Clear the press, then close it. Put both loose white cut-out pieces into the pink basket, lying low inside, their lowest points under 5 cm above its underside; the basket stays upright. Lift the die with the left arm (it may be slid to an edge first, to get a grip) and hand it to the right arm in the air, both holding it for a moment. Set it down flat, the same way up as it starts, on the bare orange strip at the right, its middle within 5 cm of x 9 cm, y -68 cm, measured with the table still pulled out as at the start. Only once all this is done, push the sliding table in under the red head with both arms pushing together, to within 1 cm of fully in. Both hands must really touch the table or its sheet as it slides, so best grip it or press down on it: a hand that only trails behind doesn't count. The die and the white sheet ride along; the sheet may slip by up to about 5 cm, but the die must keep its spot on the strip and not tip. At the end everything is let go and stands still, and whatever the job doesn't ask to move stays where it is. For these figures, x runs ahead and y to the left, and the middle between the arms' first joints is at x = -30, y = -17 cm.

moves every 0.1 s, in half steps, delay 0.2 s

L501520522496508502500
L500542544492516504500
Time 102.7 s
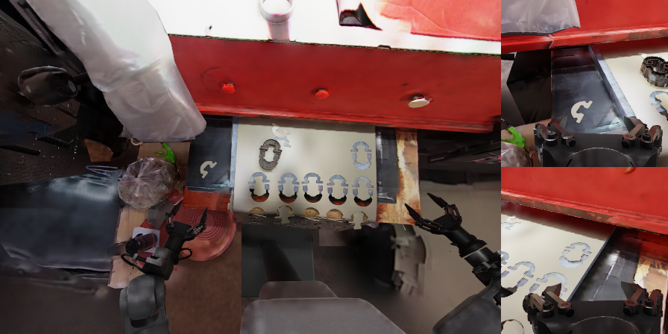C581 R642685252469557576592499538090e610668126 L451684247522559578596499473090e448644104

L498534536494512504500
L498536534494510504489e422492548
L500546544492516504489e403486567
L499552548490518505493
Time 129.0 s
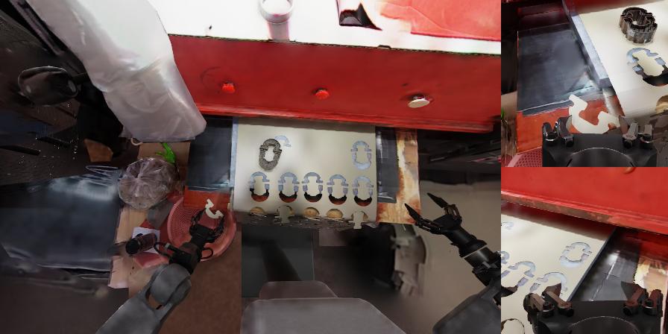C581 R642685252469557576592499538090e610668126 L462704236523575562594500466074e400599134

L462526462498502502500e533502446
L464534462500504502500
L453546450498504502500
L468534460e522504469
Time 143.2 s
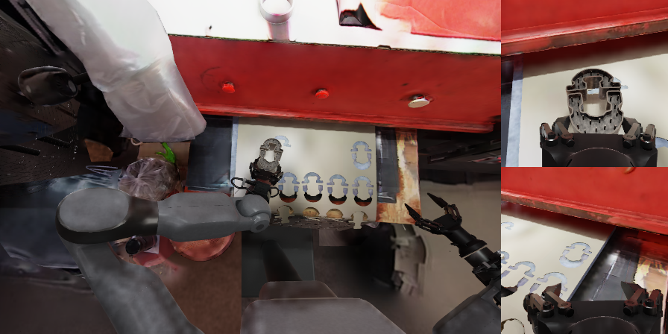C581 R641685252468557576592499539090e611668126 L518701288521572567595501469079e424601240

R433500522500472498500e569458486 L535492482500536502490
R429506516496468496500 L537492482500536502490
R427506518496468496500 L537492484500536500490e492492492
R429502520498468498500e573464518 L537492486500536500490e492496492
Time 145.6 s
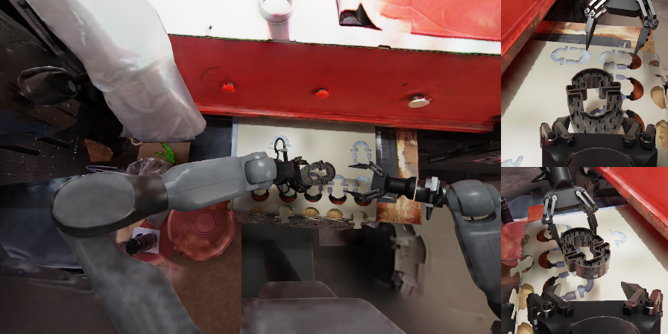C581 R581687269425562523529500596090e662640163 L555691273569572507509501400078e434588246

R492498502e513480517 L508498500
L504498502
hold
hold
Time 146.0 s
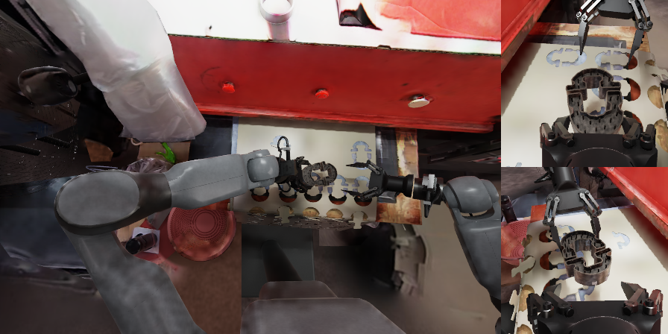C581 R580687270425563521527500596090e663638166 L556691273569572505506501400078e436588247

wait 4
R482510505
R468516508
R470514504
R474510503
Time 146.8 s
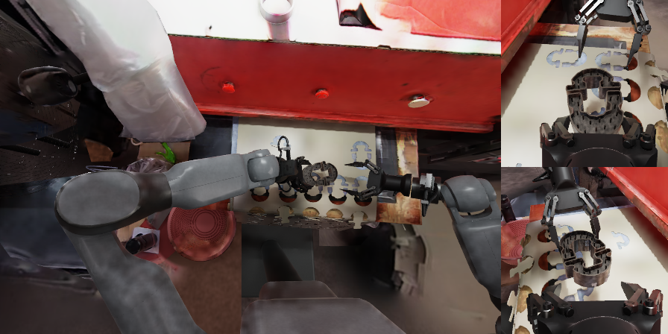C581 R577689271425563521527500596090e662639167 L556691273569572505506501400078e436587247

R476510503
R476510503e482530505
R480506503e480532503
R482502501
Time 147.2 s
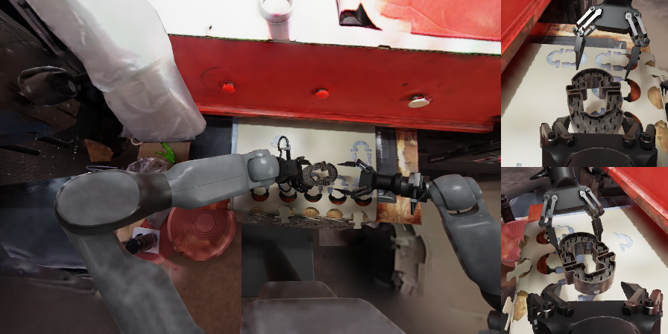C581 R573690271426563521527500596090e661642169 L556691273569572505506501400078e436587247

R488502501
R490504501
R490504503
R488506503e484524503
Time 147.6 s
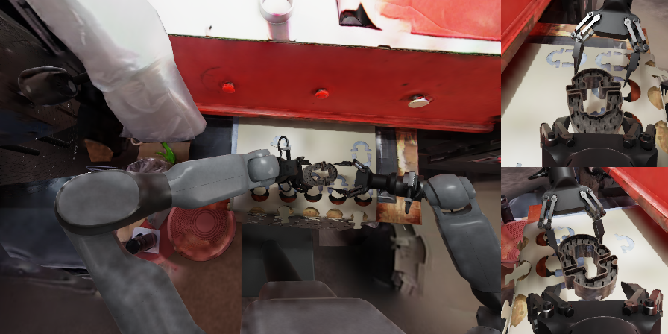C581 R571691272425563521526500596090e659646170 L556691273569572505506501400078e436587247

R488504503e482526501
R490498501500500502460
R496498500500500502460
R500500500500500500460
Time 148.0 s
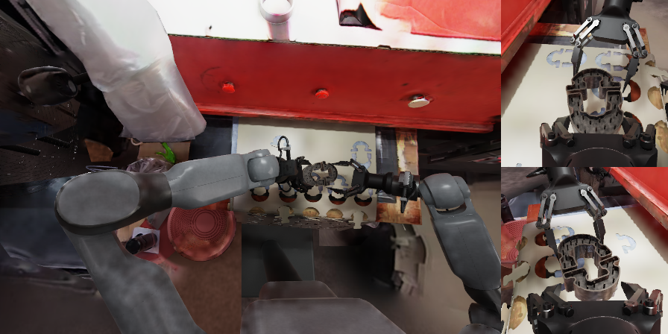C581 R569692272425563521527500596080e657649170 L556691273569572505506501400078e436587247

R500498500500500500460
R500498500500500500460
hold
hold
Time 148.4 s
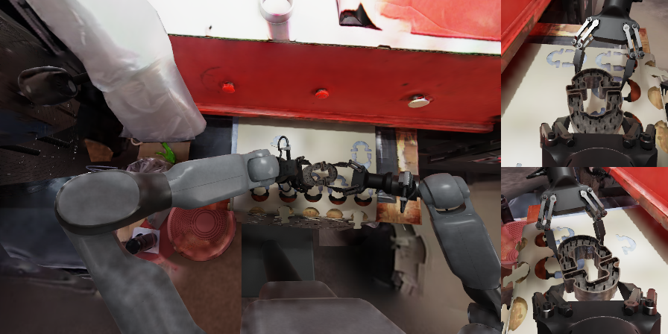C581 R569692272425563521527500596080e656649170 L556691273570572505506501400078e436587247

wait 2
L500500500500500500514
L500502500500500500512
L500502500500500500510
L494506498
L494506498
